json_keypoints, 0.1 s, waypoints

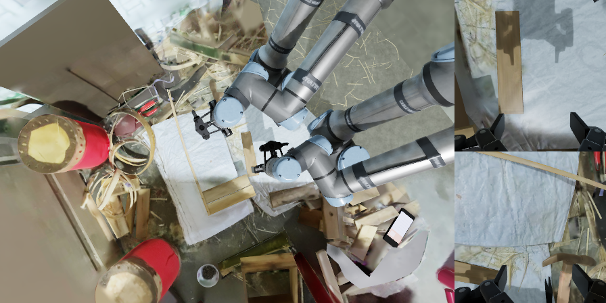R 301 -264 182, 4 -18 -98, -15 -97 17, 88. L 244 16 108, 0 -1 -100, -89 45 0, 87. Camera 367 -110 1024, -2 -3 -100, -80 60 0
{"right": {"points": [296.2, -242.9, 300.3, 309.4, -211.7, 173.3, 292.7, -316.4, 191.3]}, "left": {"points": [243.5, 16.7, 228.4, 195.8, 40.1, 108.2, 291.3, -8.0, 108.5]}}

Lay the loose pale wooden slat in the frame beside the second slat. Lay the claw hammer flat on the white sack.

{"right": {"points": [245.6, -312.5, 229.3, 257.1, -279.2, 102.6, 239.7, -384.1, 119.1]}, "left": {"points": [244.2, 15.2, 228.2, 196.1, 39.3, 108.3, 291.5, -9.0, 108.0]}}
